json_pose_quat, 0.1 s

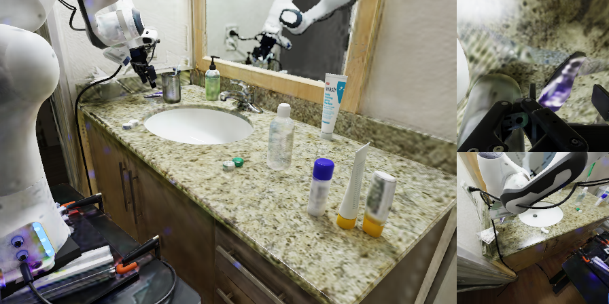R 641 514 67, 37 9 -92, 5 99 11, 63. Camera -92 -580 377, 67 60 -43, 67 -74 2
{"arm": {"position": [0.641, 0.514, 0.067], "rotation": [0.188, 0.035, 0.980, 0.050], "gripper": 0.063}}

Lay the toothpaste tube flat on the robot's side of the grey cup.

{"arm": {"position": [0.643, 0.515, 0.064], "rotation": [0.188, 0.039, 0.980, 0.050], "gripper": 0.056}}
